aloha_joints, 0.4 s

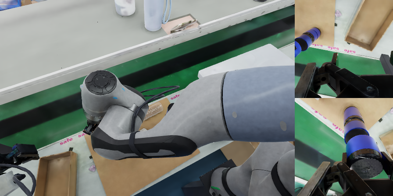R joints 36 4 8 -126 3 149 -2, 444 129 239, 21 25 -95, -70 71 4, 59. L joints 19 -43 -7 -147 -11 110 5, 349 345 349, 11 -7 -99, -19 98 -10, 88. Camera 138 40 852, 45 -22 -87, -43 -90 0
[0.329, -0.759, -0.122, -2.570, -0.195, 1.916, 0.094, 1.00, 0.636, 0.064, 0.135, -2.194, 0.045, 2.595, -0.042, 0.68]

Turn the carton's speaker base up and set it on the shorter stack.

[0.342, -0.846, -0.134, -2.637, -0.133, 1.975, 0.122, 1.00, 0.648, 0.103, 0.130, -2.179, -0.029, 2.608, 0.025, 0.22]
